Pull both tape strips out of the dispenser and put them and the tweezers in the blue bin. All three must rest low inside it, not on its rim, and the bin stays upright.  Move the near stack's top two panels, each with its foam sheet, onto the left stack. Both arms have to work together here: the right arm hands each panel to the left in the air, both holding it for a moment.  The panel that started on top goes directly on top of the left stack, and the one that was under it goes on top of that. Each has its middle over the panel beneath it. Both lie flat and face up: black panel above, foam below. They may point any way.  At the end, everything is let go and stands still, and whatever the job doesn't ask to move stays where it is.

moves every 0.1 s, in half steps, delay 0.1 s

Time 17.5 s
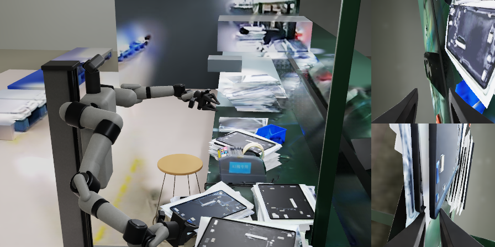C520 R511707559578532554526405518015e413673576 L541658746573526436480597516035e421651778

R500486500506500490490 L498498492498502500500
R500480500511500486490 L497496484
R498476502513500483490 L497498478498504498500
R498474500513498481489 L495498474496504498500
R496468498513498481490 L495496474496504496500
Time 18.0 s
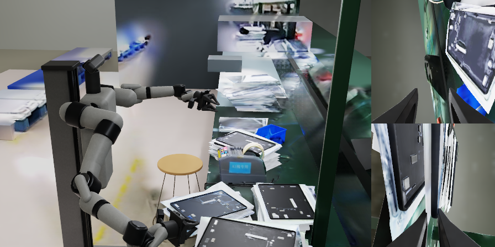C520 R511701559581518556515402511011e414675577 L540658743571525435481597516035e421651778

R498458496515500479491e517528513 L495492470496504496500
R504444502513498481492 L497492466496504496500
R506436506511496484492 L495496462494504496500
R519438525506496490492 L495496464494504496500
R532440543504494492492 L497496466496504496500
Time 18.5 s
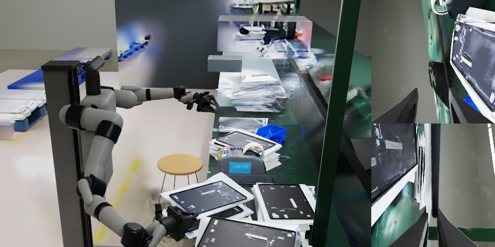C520 R512689560582502558502400501010e416679579 L538657734569521431484598514035e421654778

R530454541502494494492e483494487 L497496474496504496500
R529458537502496496492e477486479 L497494474496504496500
R530456545500494500492 L497494472496504496500
R530458541502494498492 L497496472
R530454543502494496492 L497494474496502496500
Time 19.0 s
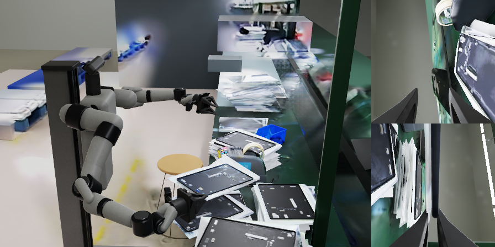C520 R519680569580501561501400501009e414678578 L538656728567519428486598512035e422655777

R534456545502494498492 L497494470496504496500
R532454545502494498492e505482486 L497496472496504496500
R534452543502496498492e508482488 L497492474496502496500
R534450547500494498492 L497490472496502494500
R530456545502494498492 L497496472498504496500
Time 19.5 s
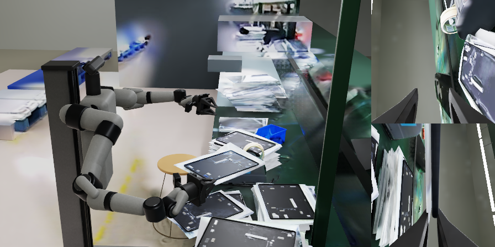C520 R527671580577501563501400501009e415675576 L537655721565515426488599510035e422656777

R532456547502494496492 L497496472496504496500
R534458553502494496492 L497490470496504496500
R530462549502494496492 L497492472496504496500
R530462551504494496492 L499492474
R534468557 L497492470496502496500
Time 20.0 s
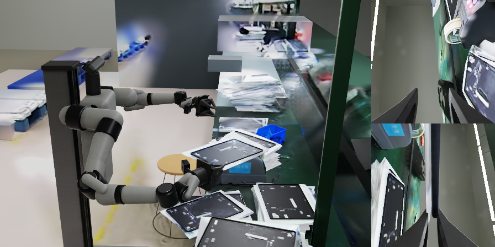C520 R535663591574502567501400501009e420672576 L536654715563513423490599508035e424657776

R528470555502494498492 L495494470496504496500
R530472553502494496492 L497494474496504496500
R534478559 L497492472496504494500
R530482555502496498492 L497490472496504494500
R526486559502494498492 L497492472496502496500
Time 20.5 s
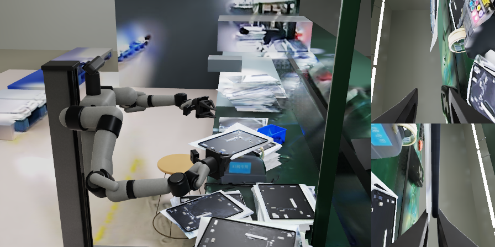C520 R542659605572501569501400501009e427672578 L534654708561509421493600506035e425659775

R532488561500496498492 L497490470496502496500
R530490557 L495492470496504496500
R528490561502494498492 L497492474496504496500
R531490565502494498492 L499490472496504496500
R530486561502496496492 L497490472496504494500
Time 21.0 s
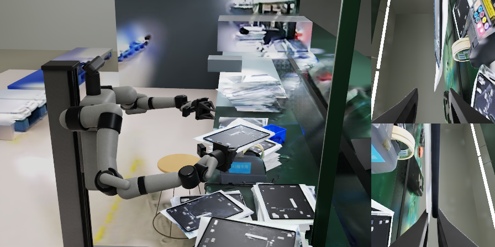C520 R549658620569502572501400501009e434673583 L533653701558506419495600504035e427661774

R530490559502496496492 L497490472496502494500
R533492563 L497492470496502496500
R530490561504496498492 L495492472496504496500
R530488561504494498492e537492525 L497492478
R533484565502494496492 L497492478498504496500
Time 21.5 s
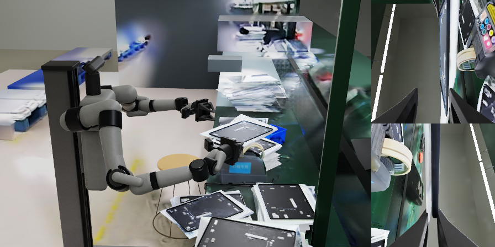C520 R557659634567502574502400501009e442674589 L533652695556503417497600502035e429664772

R528482561504496496492 L497492478
R526484553504498496492 L499492484
R524490547 L500496488498502498500
R520488543504496496492 L498498488
R515488535504496498492 L500498492
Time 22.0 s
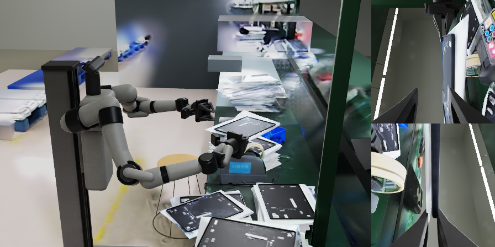C520 R564658647565502576501400502009e450672596 L532651691555501416498600501035e430665771

R511486530 L500498494
R505490522 L500498494
R505492520 L500498494
R507494518 L500498494
R507492520502498496492 L500498494498500498500
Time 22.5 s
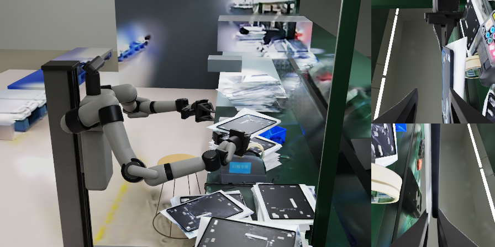C520 R566658652564502577501400501009e453671599 L532650691555501416499600500035e430665770

R507490520 L500498494
R505488520 L500498494
R503490518 L500498494
R500490512 L500498496
R500490506 L500498496
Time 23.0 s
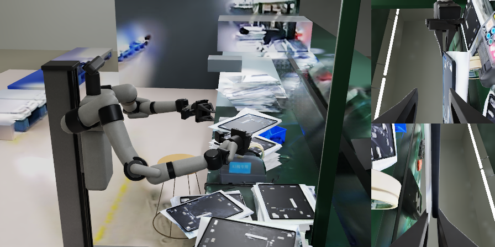C520 R568658655564501577501400501009e455670601 L532651690555501416499600500035e430666770

R500490506 L500498496
R500492506
R500492506
R500492504
R498490504
R498490506
R498490506
R498490506
R498490506
R498490506
R498490506
R498490506
R498490506
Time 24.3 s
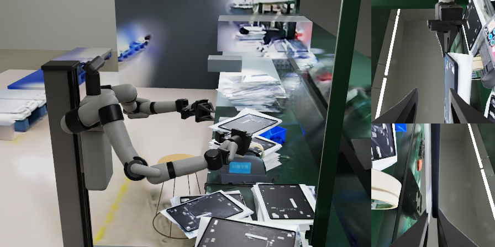C520 R568658655564501577501400501009e455670601 L532650690555500416499600500035e431666770

R498492504
R498494504
hold
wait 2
L500514498498502502500
L502524494
